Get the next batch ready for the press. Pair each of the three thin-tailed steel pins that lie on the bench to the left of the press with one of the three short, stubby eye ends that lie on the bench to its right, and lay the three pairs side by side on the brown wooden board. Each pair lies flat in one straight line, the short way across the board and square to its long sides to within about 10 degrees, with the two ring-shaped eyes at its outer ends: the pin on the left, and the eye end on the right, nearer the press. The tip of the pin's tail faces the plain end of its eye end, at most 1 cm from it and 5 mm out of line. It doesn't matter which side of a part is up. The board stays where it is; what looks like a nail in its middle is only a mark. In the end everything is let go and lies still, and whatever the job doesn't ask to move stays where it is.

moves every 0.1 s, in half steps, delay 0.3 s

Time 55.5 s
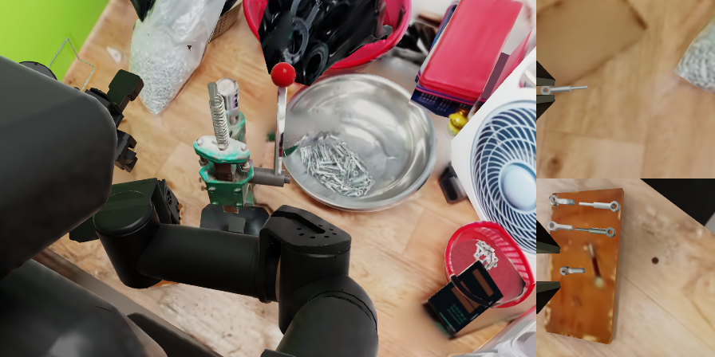C565 R449730321504599511483490598028e508646274 L424733360505599512592501461009e372658302

hold
hold
hold
R499508498500500500490
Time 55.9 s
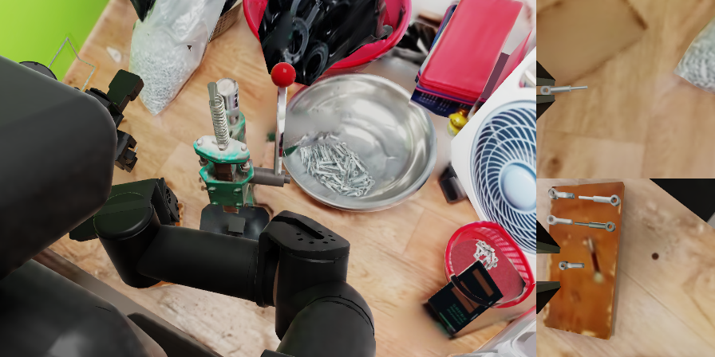C565 R449731321504599511483490598028e508647273 L424733360505599512592501461009e372658302

R499516498500500500490
R499520498500500500493
R498518497
R498516497
R499512498
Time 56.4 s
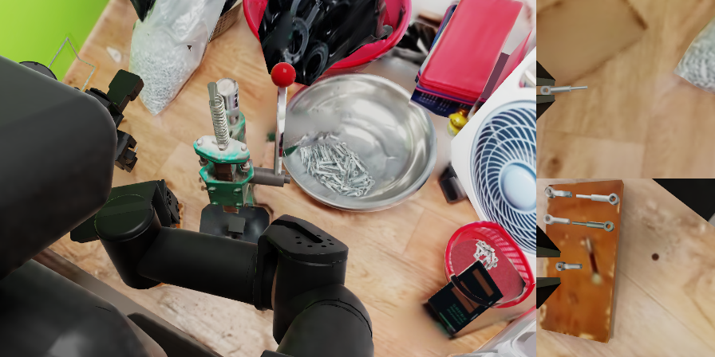C565 R449733321504599511483490598019e507648271 L424733360505599512592501461009e372658302

R499508498
R498504501
R497502499500500500482
R499502498498502501482
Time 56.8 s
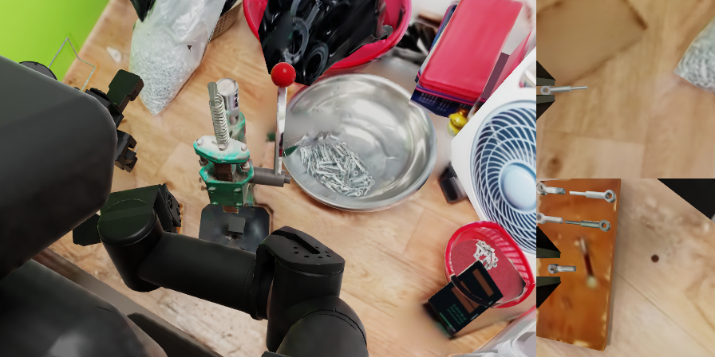C565 R449736320504599511483490598018e506650269 L424733360505599512592501461009e372658302

R499502498498500501491
R499502498500500500492
R500500500500500500492
R500500500500500500492
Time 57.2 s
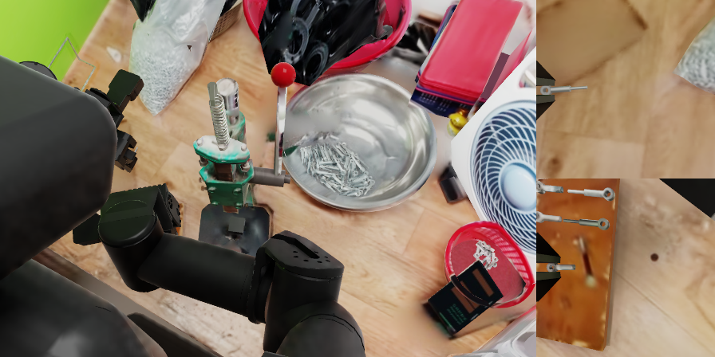C565 R449736320504599510483490598009e505650268 L424733360505599512592501461009e372658302

R500484500
R500468500
R500476504
R502492503
hold
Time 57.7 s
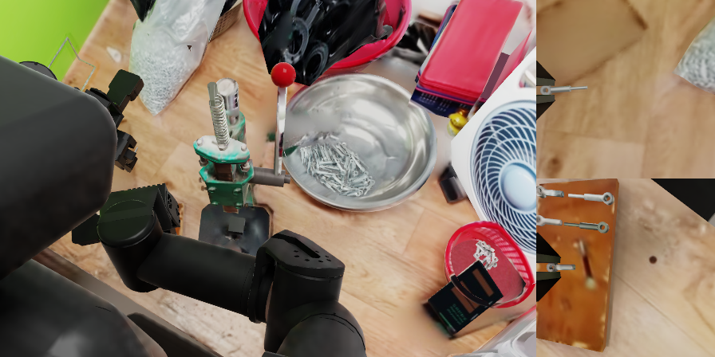C565 R449733320504599510484491598009e506650269 L424733360505599512592501461009e372658302

hold
hold
hold
hold
